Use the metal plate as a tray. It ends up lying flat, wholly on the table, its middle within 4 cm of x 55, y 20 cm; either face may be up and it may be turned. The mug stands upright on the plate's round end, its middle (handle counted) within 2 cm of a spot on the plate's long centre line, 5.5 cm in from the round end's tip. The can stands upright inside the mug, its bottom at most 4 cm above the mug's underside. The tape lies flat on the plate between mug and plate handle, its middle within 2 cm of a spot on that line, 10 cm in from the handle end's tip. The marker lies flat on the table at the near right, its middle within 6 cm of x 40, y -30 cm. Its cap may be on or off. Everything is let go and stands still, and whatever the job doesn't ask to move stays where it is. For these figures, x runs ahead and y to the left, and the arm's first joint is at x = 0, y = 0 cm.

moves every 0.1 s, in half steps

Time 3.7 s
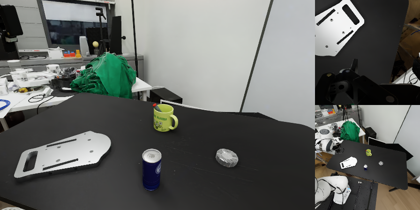C525 R404514352477596518405474516088e435412229

R500510498500498500460
R498522498500498498460
R497554494500490496460
R495582489499484492465
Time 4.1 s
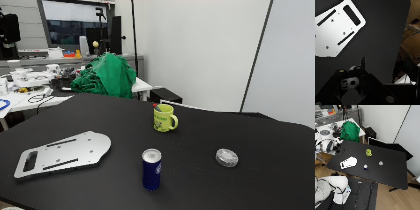C525 R404518352478596517404475515061e434412231

R492620483498470486475
R488646481496460481485
R488664481495450475494
R488674481493442473500
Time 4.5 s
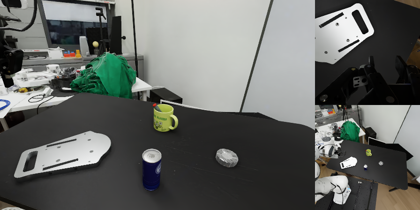C525 R403538348485598512401485497040e433410245

R488678483491440473500
R488678483489438475500
R487670487488444479500
R485660490488450485500
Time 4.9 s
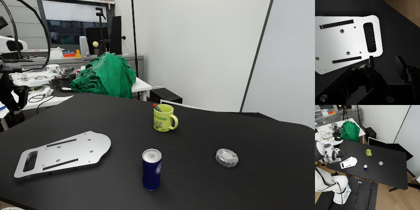C525 R402563343496600504405498468040e429411269

R486634499491464491500
R487614505493476493500
R491582509496486496500
R491558511498492496500
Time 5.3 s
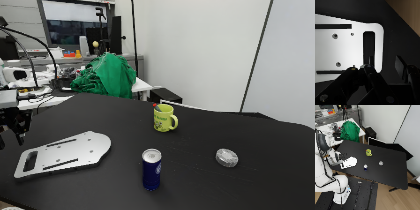C525 R401579341499600500410499456040e426417288

R491530513
R493512513
R497502514
R499498512
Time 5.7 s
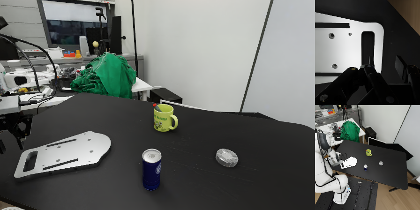C525 R400582341500600500411500454040e424420292

R499498512
R499498508
R498500504
R500500502
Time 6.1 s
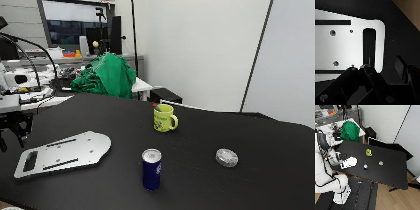C525 R400582342500600501411501455040e424420292

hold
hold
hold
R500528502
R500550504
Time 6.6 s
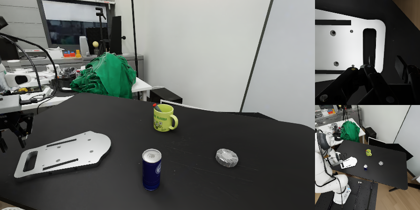C525 R400583343501600501411501455040e423421293

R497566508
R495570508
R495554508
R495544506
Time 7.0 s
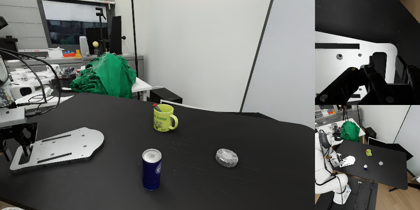C525 R400591343501600500411501455040e420426301

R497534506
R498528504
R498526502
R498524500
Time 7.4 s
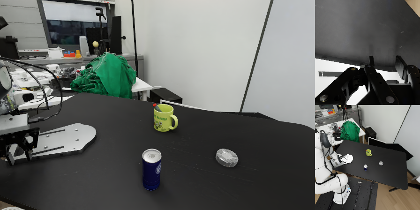C525 R400596343501600500411501455040e418430304

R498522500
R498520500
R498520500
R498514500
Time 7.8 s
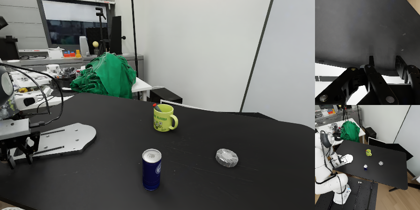C525 R401599343501600500411501455040e416432306

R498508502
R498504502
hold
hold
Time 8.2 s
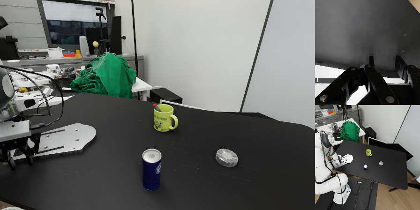C525 R401600343501600500411501454040e416433307

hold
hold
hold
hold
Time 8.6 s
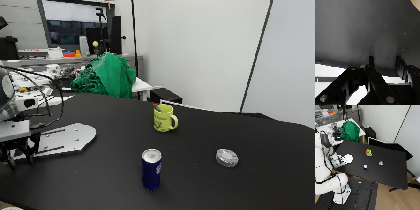C525 R400600343501600500411501455040e416433307

hold
R500488498
R500476498
R500452498
R500428500
R483418510
R466414520
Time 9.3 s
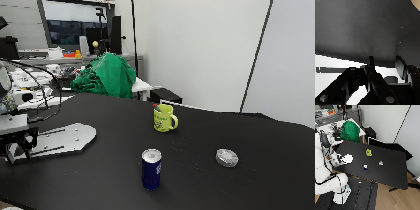C525 R398594345500600501411501454040e417430304

R441430540
R422452556
R421474558
R426492554494504499500
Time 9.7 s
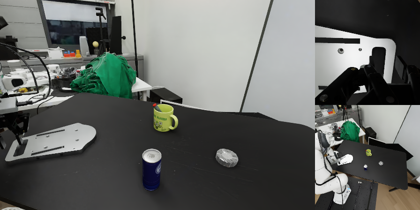C525 R388587353500600503411501454040e417427300

R442502538494504499500
R457510526494504499500
R474512513494504499500
R487510505494502499500
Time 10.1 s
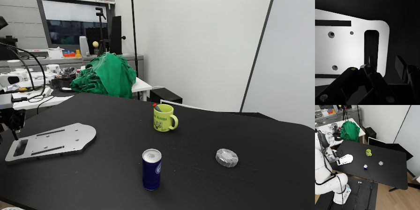C525 R382588358500600503411501454040e415429302

R494504499494502499500
R496502498494502499500
R496498498494502499500
R496498498494502499500
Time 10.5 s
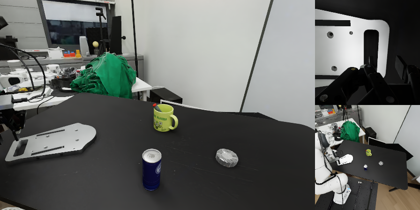C525 R382588358500600502411501455040e414429303

R496498498
hold
hold
hold
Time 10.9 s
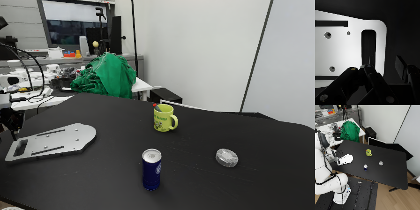C525 R381588357501600500410501456040e414429303

hold
hold
hold
hold
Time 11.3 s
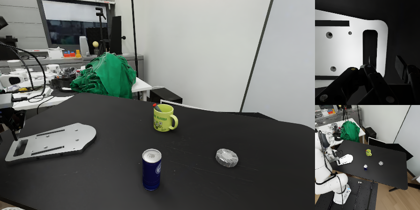C525 R382588358500600500411500455040e415429303

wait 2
R498518504
R497532506
R497534508
R497540508
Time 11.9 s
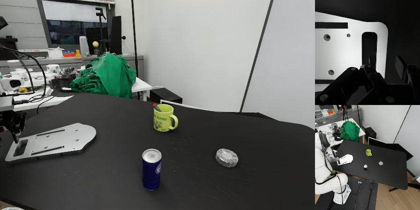C525 R381591357501600498411500455040e414431305

R497538510
R499536510
R499532510
R499528510
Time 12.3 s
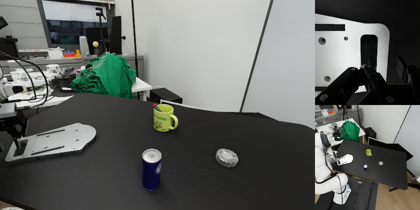C525 R381595356500600497410499455040e413434307

R499526510
R499524508
R499522508506498501500
R499518508506498501500
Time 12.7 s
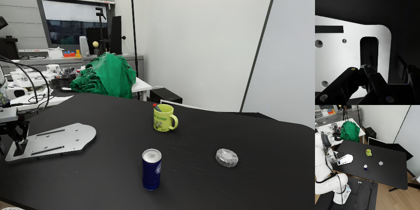C525 R382598356500600497410499456040e412436309

R499512510506498501500
R499506510506498499500
R499504510506498499500
R499502510506498499500
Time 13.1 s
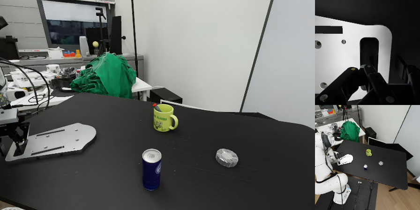C525 R382599356500600498410499455040e412437310

R499502510
R499502508
R500502504
hold
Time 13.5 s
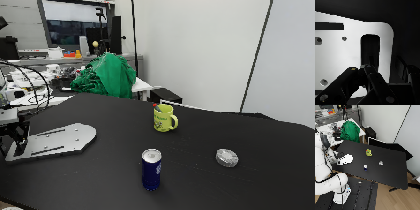C525 R381599357500600500411500454040e411437309

hold
hold
hold
hold
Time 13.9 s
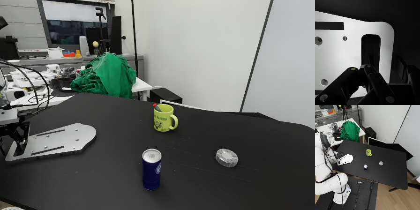C525 R381599357500600500411500455040e410437309

hold
R500500500500500500460
R500500500500500500460
R500500500500500500463
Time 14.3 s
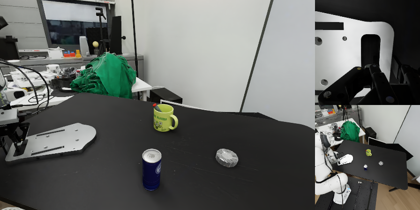C525 R381599358500600500411500455023e410437309

R500500500500500500473
R500498500500500500480
R500498500500500500480
R500492500498500502480
R500488500
R499474506497500506490
R501460512495500508490
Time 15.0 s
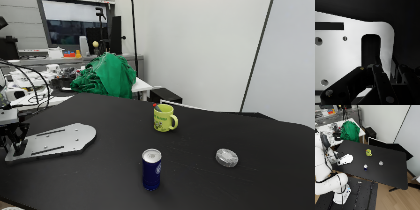C525 R381599358500600500411500455020e411437310

R504456537495500510490
R508454559495498508490
R511456582497498506490
R512462600
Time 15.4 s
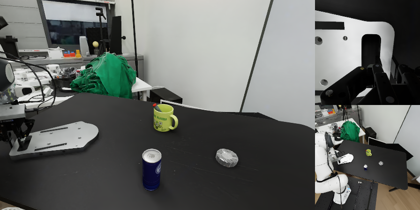C525 R383597363497600498410496457020e417438312

R509466604
R503472603500494502490
R498474590500494504490
R496474580500494504490
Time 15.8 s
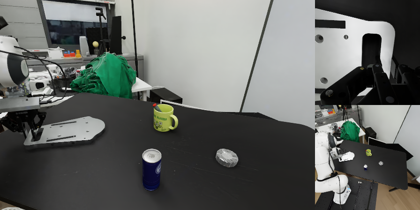C525 R385597375498600498410497457020e419441315

R493474566500494504490
R492474555500494504490
R491480545502494502490
R492484537502492502490
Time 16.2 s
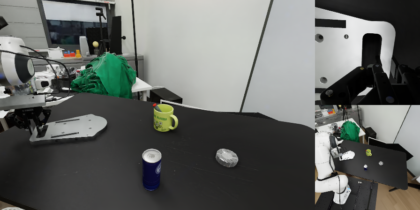C525 R385598381498600498409497458020e419443318

R493492529502492500490
R495496526502492498490
R496498522502492496490
R496498520504492496490
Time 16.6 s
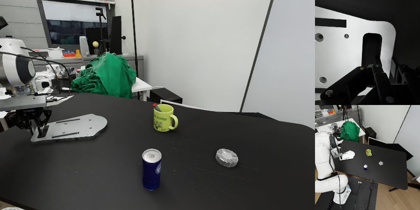C525 R385599382499600498410498457020e418445318

R496498520502494498490
R496498518502494498490
R496498518
R496498516
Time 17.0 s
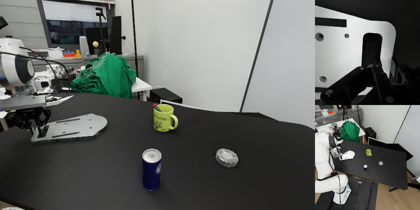C525 R385599383500600499410499457020e417445318

R496498516
R496498516
R496498516
R496498516
R496498516502496500514
R496498516502496500513
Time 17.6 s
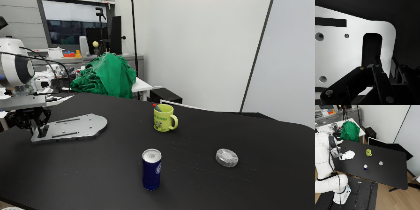C525 R385599383500600499410500457024e417445318

R496498516502496500513
R497498512500496500506
R498490504
R500480498
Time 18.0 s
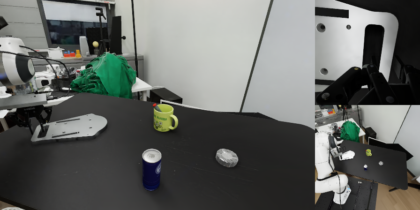C525 R384598386500600501411500455033e417445318

R505452494
R507422491498496500500
R541398496496492500500
R573382498496488500500
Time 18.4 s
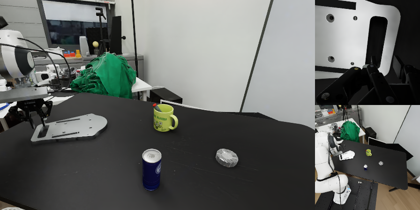C525 R386591389501600502412501452033e419442316

R617386500494484501500
R647398500494480501500
R663416499494474503500
R665432497494470503500
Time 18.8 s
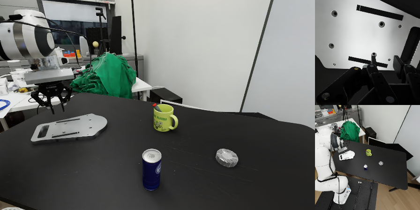C525 R404579395502600502417503445033e428434312

R661444499494466503500
R655452500495464506500
R650456504495462506500
R648458510495460506500
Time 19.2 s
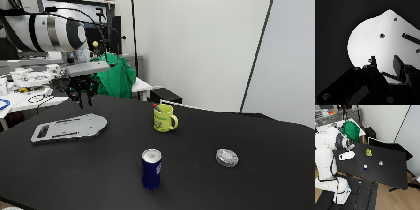C525 R434573399502600502430503428033e441432309

R649460518495458506500
R646464524495458506500
R646468528495458506500
R645476534495460508500
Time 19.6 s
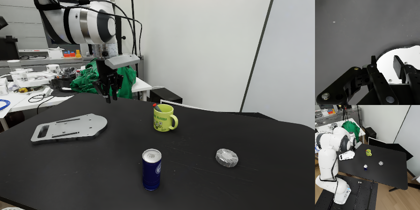C525 R460568403503600501447503415033e451432308

R645486538497460508500
R646492542497462508500
R648496544497464508500
R650498548497466508500
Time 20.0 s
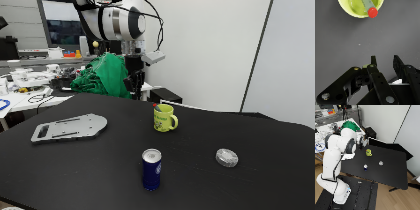C525 R485566408503600500464502407033e461437309

R642498547499470508500
R634500548499474508500
R610502544499480508500
R590502540499486508500
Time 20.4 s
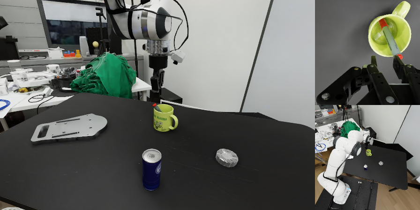C525 R507565413503600500476501403033e469445312

R561504533499490508500
R539502526499492506500
R518502518499496506500
R505500511499498506500
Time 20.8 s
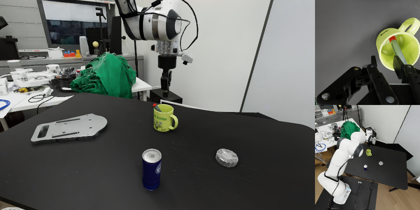C525 R514566416503600500479500402033e472451314

R497498506499498506500
R496496502499498506500
R494496499499498506500
R496496500
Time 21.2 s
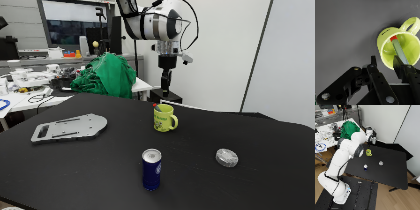C525 R514566417501600500480500402033e473452314

hold
hold
hold
hold
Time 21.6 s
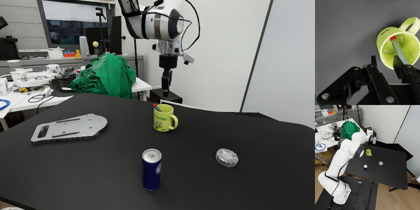C525 R514565416500600500480500402033e474452314

hold
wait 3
R500526502
R500548504
R501564506
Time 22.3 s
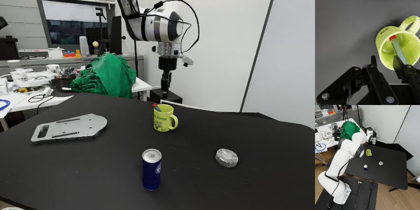C525 R513568416499600499480498402033e474454315

R505566511
R507558511
R507544509
R507534509505500494500
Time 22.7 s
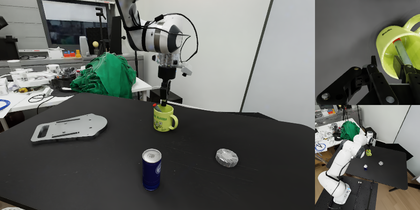C525 R512577416497600498480498402033e476458317

R509524507503500494500
R510520505503500494500
R510520505503500494500
R510522505503500494500
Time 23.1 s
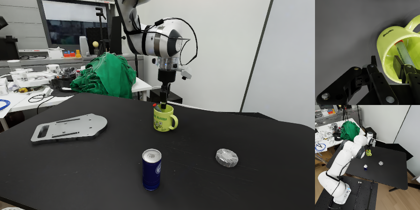C525 R512580416497600499480498402033e476460317

R508522505503500494500
R508516505503500494500
R510510505503500494500
R510506505503500492500
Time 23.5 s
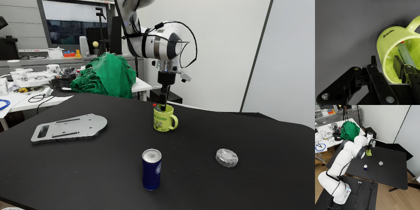C525 R512582415497600499480498402033e476461317

R510502505503498492500
R510502505503498492500
R508504505503498494500
R506504503
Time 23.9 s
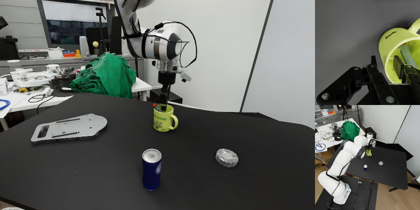C525 R513582416498600500480500402033e476461318

R504504500
R502502498
hold
hold
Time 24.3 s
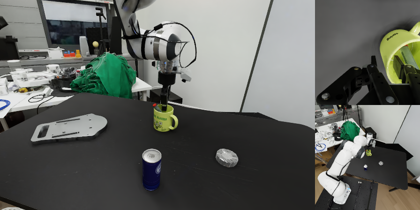C525 R514582417500600500480500402033e475461318

R498500496
R498500496
R498498496
hold
hold
R500496498
R500496498
R500496498
R500496498
R500496498
R500496498
R500496498
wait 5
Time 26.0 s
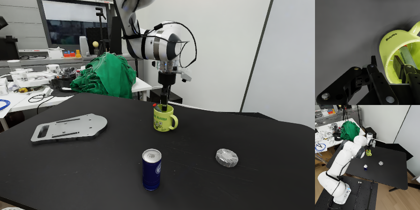C525 R514582416500600500480500402033e475461318

hold
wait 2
R498500500500502500467
R498500500500502500467
R498500500500502500470
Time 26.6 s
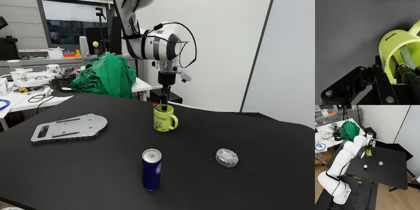C525 R513582416500600500480500402015e475461318

R500500500500502500480
R500498502500502500489
R500498502500502500493
R500492502500502500493
R500486502500502500493
R488470501
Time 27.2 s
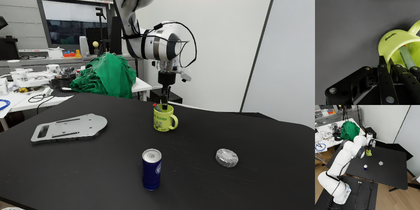C525 R513582416500600500480500402007e475460317

R476454501
R444444500
R416440497
R392444495
